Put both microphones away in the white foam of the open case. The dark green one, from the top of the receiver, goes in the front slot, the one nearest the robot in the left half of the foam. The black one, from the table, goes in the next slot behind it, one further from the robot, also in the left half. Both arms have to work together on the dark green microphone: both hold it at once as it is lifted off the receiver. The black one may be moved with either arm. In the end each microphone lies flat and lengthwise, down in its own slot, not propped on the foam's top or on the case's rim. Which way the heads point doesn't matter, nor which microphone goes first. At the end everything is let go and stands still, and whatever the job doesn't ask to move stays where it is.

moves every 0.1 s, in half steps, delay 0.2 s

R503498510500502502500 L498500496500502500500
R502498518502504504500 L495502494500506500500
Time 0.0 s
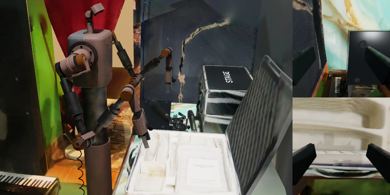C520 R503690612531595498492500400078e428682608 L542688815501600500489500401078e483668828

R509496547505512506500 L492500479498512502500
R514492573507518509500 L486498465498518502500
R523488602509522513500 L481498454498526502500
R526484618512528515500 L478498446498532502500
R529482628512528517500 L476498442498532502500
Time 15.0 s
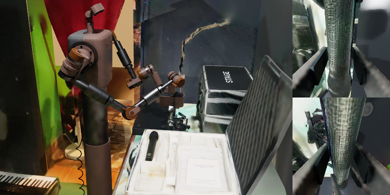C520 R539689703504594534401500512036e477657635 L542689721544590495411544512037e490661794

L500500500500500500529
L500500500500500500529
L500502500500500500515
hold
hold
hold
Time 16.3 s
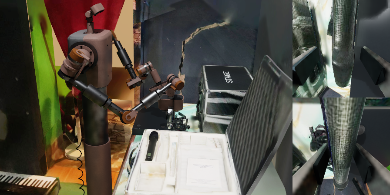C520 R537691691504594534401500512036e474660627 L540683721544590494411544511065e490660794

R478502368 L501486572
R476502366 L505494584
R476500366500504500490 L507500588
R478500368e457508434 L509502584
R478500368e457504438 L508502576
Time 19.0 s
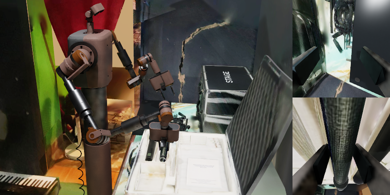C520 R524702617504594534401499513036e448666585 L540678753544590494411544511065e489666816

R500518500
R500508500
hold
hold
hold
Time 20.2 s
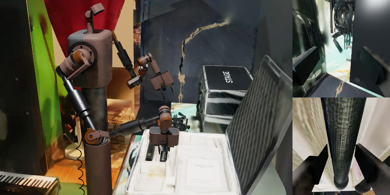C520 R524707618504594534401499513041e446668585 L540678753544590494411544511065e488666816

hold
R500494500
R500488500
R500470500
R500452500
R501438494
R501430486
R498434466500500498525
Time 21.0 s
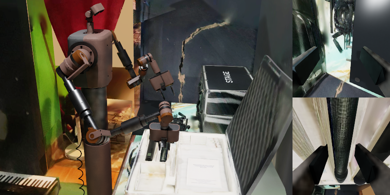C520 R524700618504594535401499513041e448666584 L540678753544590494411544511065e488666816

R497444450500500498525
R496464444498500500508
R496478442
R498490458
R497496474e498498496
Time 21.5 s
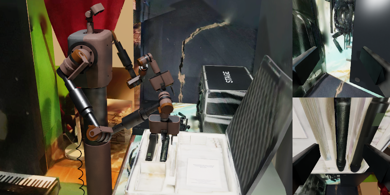C520 R523687608504594534401500513066e451661579 L540678753544590494411544511065e488666816

R499500490e498504504
hold
hold
hold
hold
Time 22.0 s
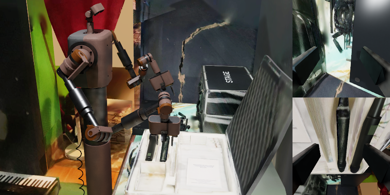C520 R523685603505594534401500513066e451659577 L540678753544590494411544511065e488666816

hold
hold
hold
hold
hold
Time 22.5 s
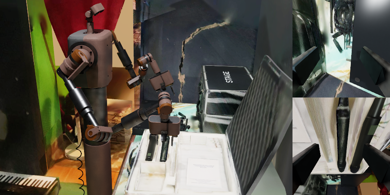C520 R523685603505594534401500513066e451659577 L540678753544590494411544511065e488666816

hold
hold
hold
hold
hold
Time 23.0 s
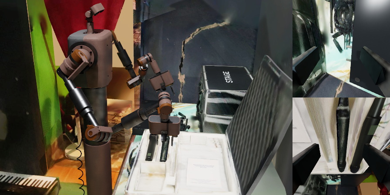C520 R523685603505594534401500513066e451659577 L540678753544590494411544511065e488666816

done
